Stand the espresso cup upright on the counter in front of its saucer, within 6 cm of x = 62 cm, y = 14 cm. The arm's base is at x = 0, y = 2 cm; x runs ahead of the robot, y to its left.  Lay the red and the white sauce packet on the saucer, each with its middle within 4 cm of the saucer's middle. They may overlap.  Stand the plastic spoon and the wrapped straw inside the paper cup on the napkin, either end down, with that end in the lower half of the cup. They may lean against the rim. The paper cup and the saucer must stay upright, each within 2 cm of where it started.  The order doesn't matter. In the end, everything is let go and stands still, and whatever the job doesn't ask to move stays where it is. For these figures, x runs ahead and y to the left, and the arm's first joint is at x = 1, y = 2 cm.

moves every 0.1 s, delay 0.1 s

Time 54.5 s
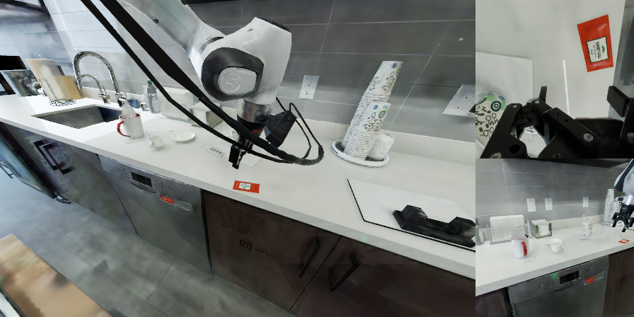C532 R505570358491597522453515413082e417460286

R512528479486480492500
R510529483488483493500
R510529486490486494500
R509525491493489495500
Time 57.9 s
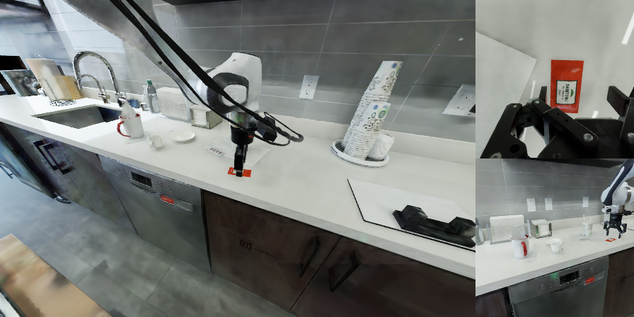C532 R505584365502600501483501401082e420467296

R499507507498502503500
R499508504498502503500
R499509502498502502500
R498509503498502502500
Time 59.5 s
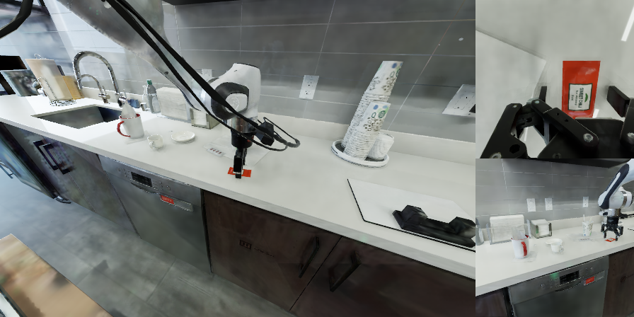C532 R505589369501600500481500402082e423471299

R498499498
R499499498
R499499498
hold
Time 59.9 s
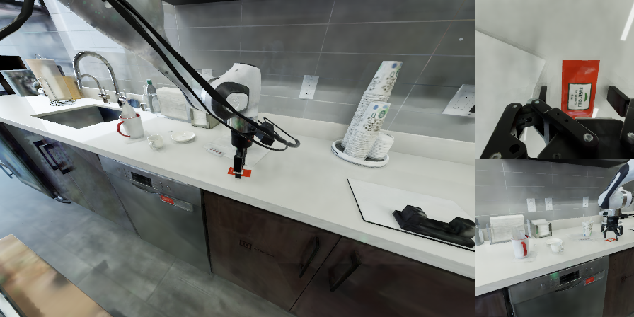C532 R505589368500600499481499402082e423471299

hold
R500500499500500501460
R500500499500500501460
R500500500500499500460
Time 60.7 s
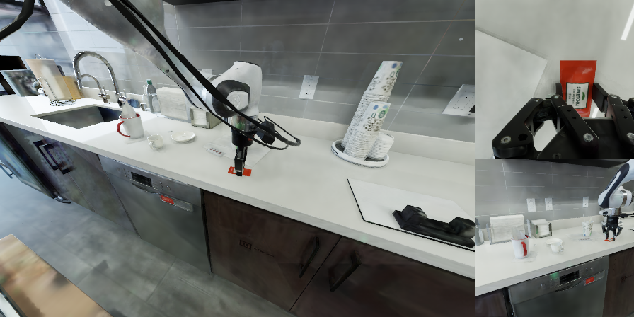C532 R505588369500600500481500402046e423471299

R498504497500500501460
R498504497500500501460
R498503497
R498503497
R498503497
R498503497
R498503497
R498503497
R498503497
R498503497
R498503497
R498503497
R498503497
R498503497
R498503497
R498503497
R498503497
R498503497
R498503497
R498489497
R497475498
R486470506500501500490
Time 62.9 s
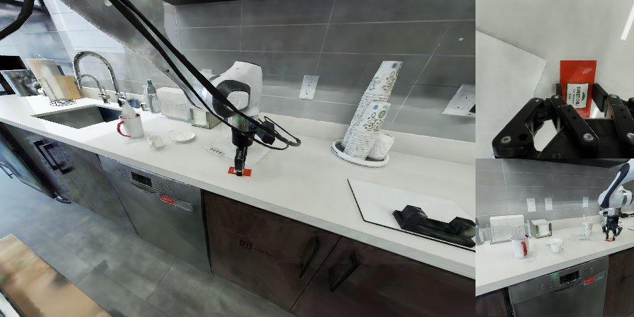C532 R505588368499600499480499402046e423471299

R476466517501503499490
R467466525501504499490
R460472530501506499490
R456479531500507499490
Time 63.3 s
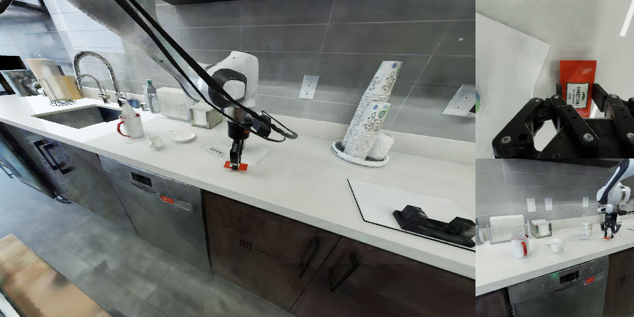C532 R500582372498600499479499402046e420469298

R456484530500507498490
R467487522500506498490
R469487522500506498490
R469487523500507497490
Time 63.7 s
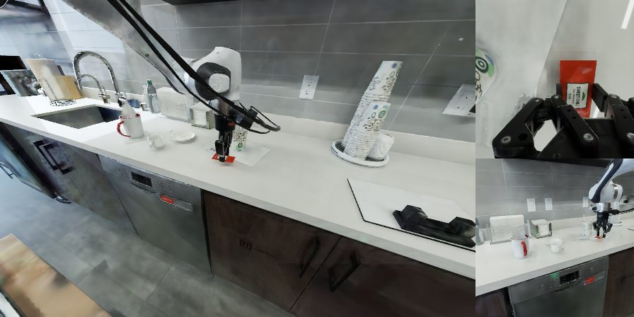C532 R488580381497600499474498403046e416467300

R465486527501508497490
R471486522501506497490
R471486524501506497490
R471486526501506497490
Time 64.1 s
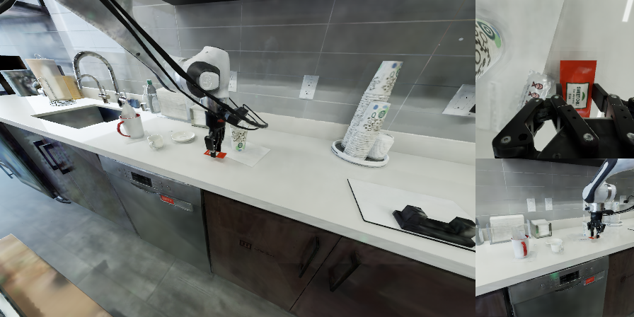C532 R479580388497600499469498405046e413466302

R467486530501507497490
R474486525500506497490
R473486528500506497490
R473485531501506497490
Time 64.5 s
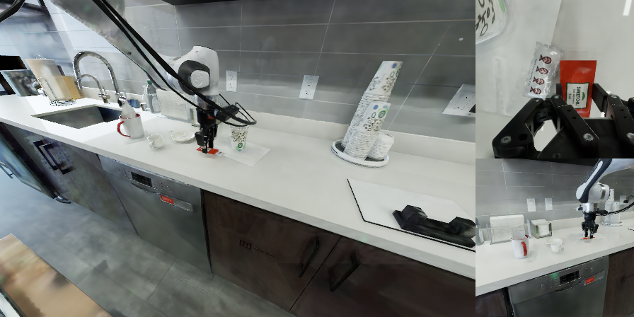C532 R470580395497600499464498407046e410466305

R470485535501507497490
R477486530501506497490
R476487532500506498490
R476489535500507498490
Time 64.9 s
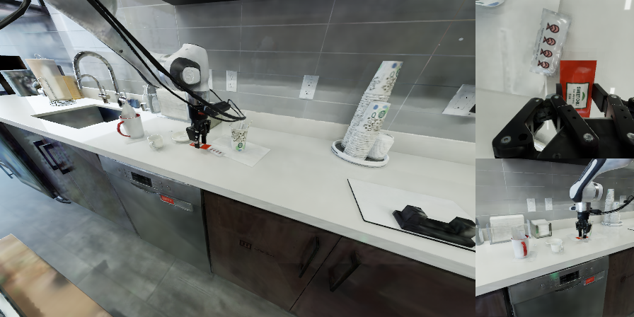C532 R461578402497600499459498409046e407466307

R473490540500507498490
R479492535500506497490
R478492537501506497490
R477492539501506498490
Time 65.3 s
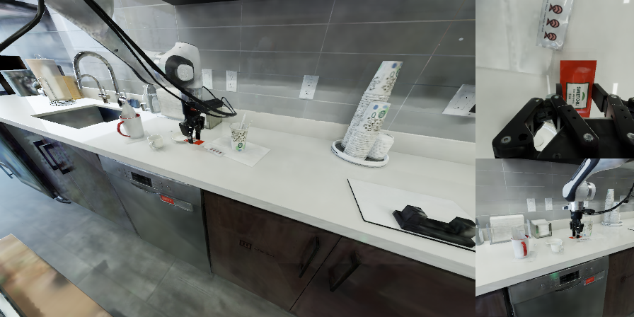C532 R453577410497600499455498411046e405468310

R473491543501507498490
R479491536500506498490
R478491538500506497490
R477491541501506497490
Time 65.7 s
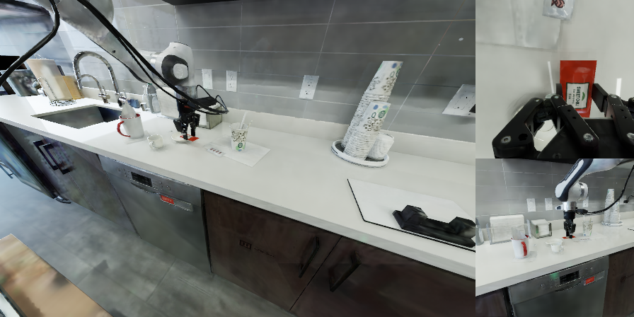C532 R445577419497600499450497413046e404471314

R473491545501507497490
R479491538501506498490
R479496537501505498490
R482500535501505498490
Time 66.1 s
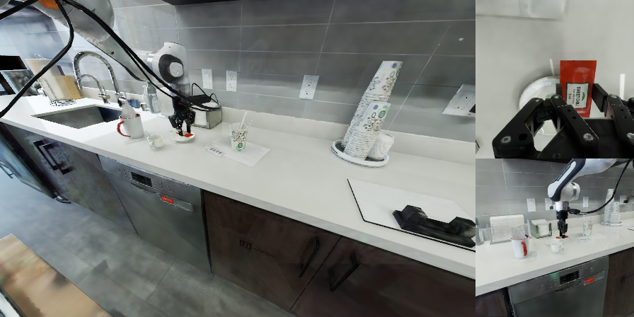C532 R437576427497600499446497416046e402475319

R483502534501505497490
R484502533501505497490
R488499527501504497490
R493500521501503497490
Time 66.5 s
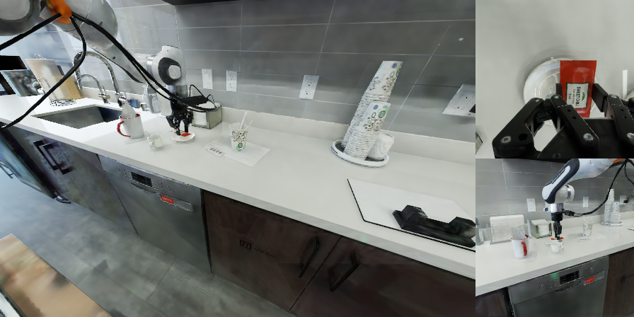C532 R432579434497600498443497418046e401480323

R497501516501502497490
R498502513501502498490
R498502512501501498490
R498502512501501497490
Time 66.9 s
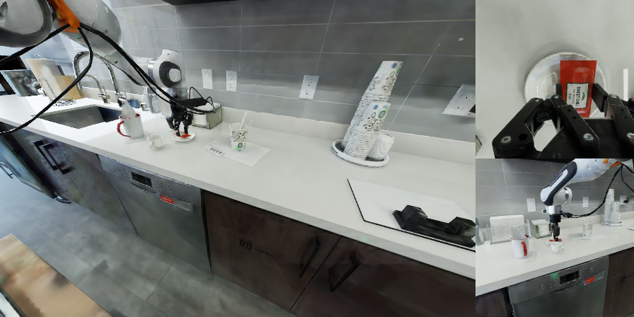C532 R431581436497600498442497419046e401483325

R498502512502501497490
R498502513502501497490
R498499513503501497490
R498497514503501497490
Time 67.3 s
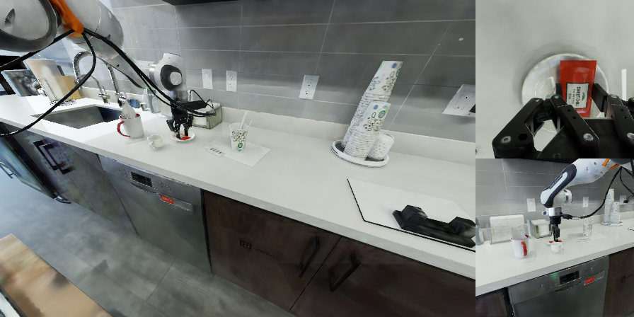C532 R431584435497600497442495419046e401484326

R498496514503501497490
R498496514503501497490
R498496514503501497490
R498496514503501497490
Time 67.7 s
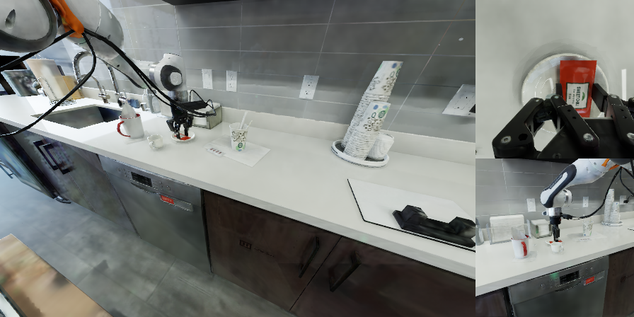C532 R431584435497600497442496419046e401484326

R498497513503501497490
R500498509502501498490
R502499505
R503498502
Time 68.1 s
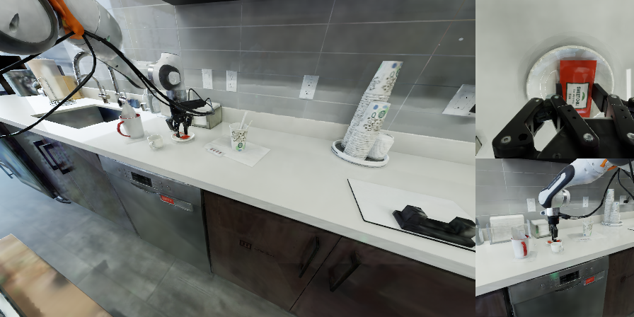C532 R430584438499600499441498419046e400485327

R503498500
R502499499
hold
hold
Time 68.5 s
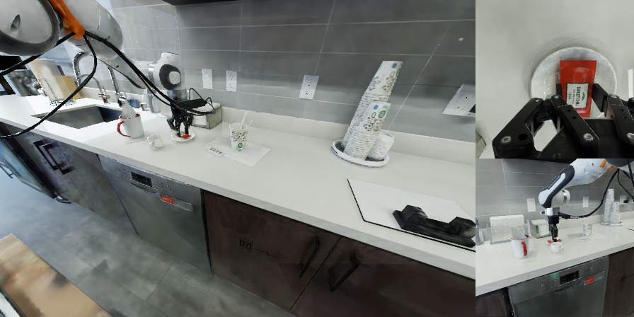C532 R431583439499600499441499419046e400485327

hold
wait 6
R499500499500500500515
R499499499500500500515
R499487499500500500515
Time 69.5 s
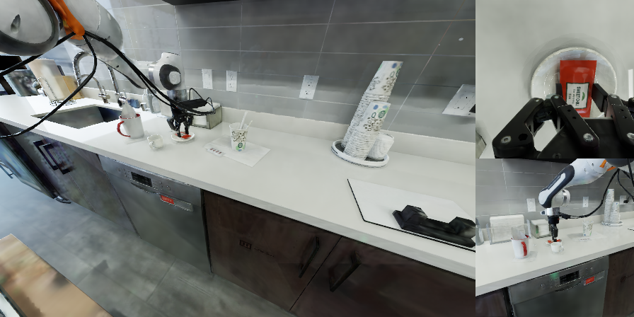C532 R431583439499600499441499419048e400485327

R500475498500500500509
R512472490500500500522
R523472480500501500522
R528478474499501500519
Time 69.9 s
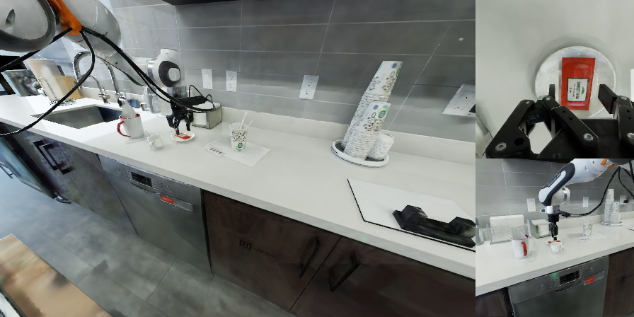C532 R433579440500600501440501420068e400484326

R533488467498501500509
R534495463
R533499464499500501500
R534501464
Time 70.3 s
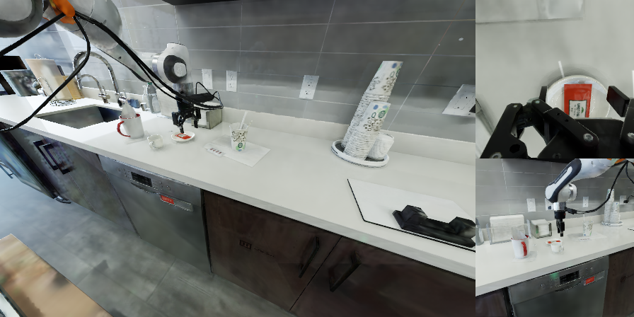C532 R443576433501600500438501421082e403480323

R535501466502500500500
R533500467
R533500467
R532499467502500501500
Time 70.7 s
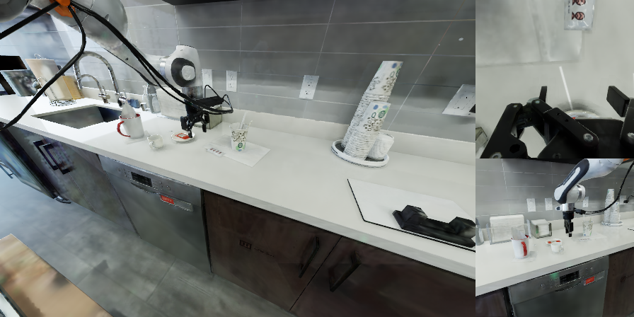C532 R456578424503600500437502422082e406477319

R531499468
R528505471503501502500
R523509475503500502500
R518511479503500502500
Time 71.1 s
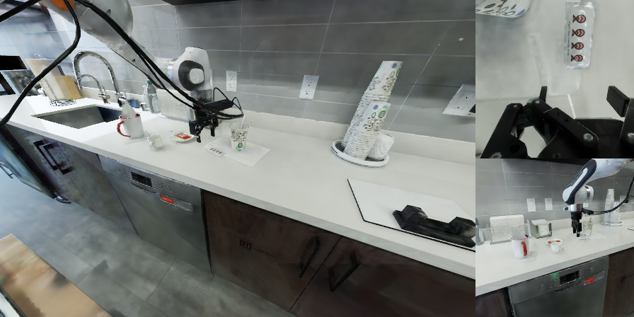C532 R467580415504600501436503423082e409475315

R513510483
R507507488
R503507493
R500507496
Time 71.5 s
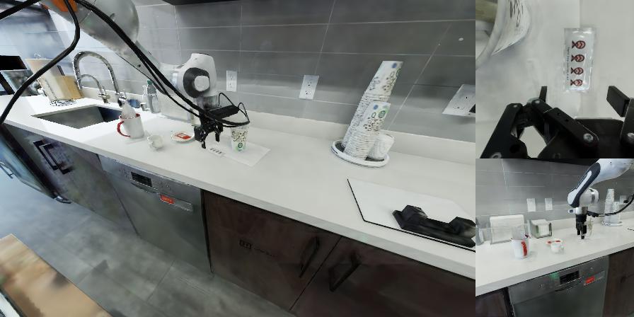C532 R472584410504600501436503423082e411475314

R499508497
R499509498
R500509499
R501510499
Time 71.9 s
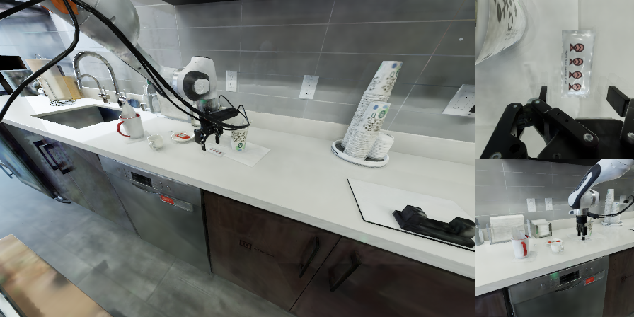C532 R472586409504600501436504423082e411475314

R501510500
R501507500
R501505501
R501502501
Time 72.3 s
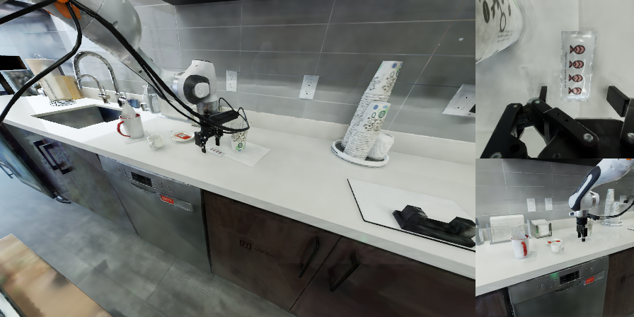C532 R472588409504600501436503423082e412476314

hold
hold
R501501501502500501460
R501501500502500501460
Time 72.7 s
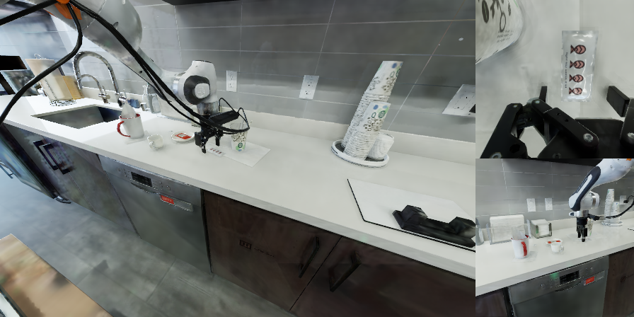C532 R472588409503600502436504423081e412476314

R500501500501500501460
R499501500500500501460
R499502499500500500460
R498500498499500500460
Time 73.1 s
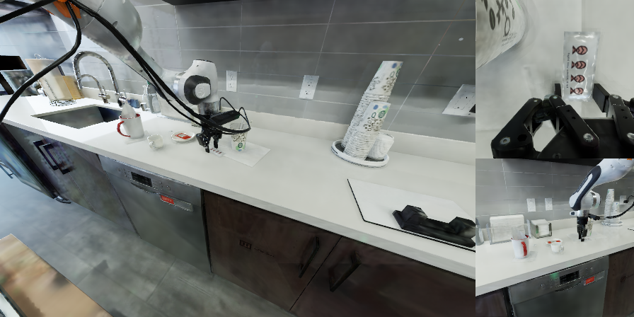C532 R473588410503600504436505423045e412475314

R498501498499500500460
R498501498499500500460
R498501498499500500460
R498501498
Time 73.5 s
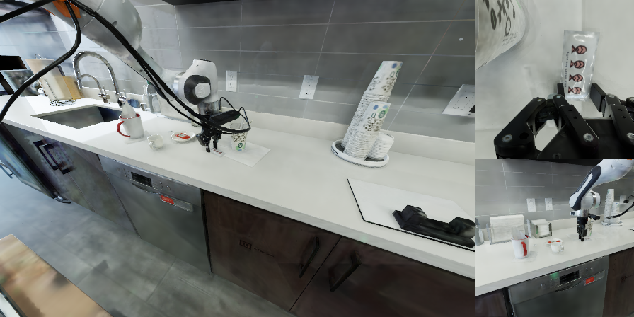C532 R472588410503600504436504423042e412475314

R498501498
R498501498
R498501498
R498501498
R498501498
R498501498
R498501498
R498501498
R498501498
R498501498
R498501498
R498501498
R498501498
R499501498
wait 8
R499487500
R498473500
R489467509
R481461520
